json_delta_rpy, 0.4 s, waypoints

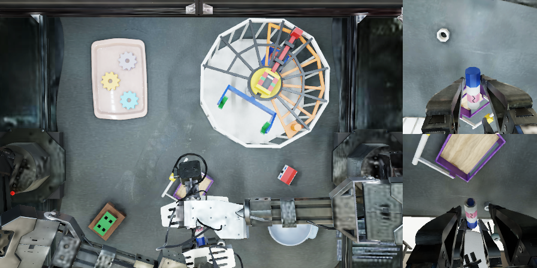R -111 2 120, -26 -3 -96, 14 -99 -1, 38. L -186 -5 99, 0 2 -100, -17 99 1, 22. Camera 113 0 897, -3 -1 -100, 0 -100 1

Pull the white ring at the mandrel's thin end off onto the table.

{"right": {"position": {"x": -4.0, "y": 2.0, "z": 10.0}, "rotation": {"roll": 1.5, "pitch": 0.4, "yaw": 0.6}}, "left": {"position": {"x": 0.7, "y": -0.1, "z": 0.0}, "rotation": {"roll": -0.5, "pitch": -0.1, "yaw": -0.1}, "grip": 0.00}}
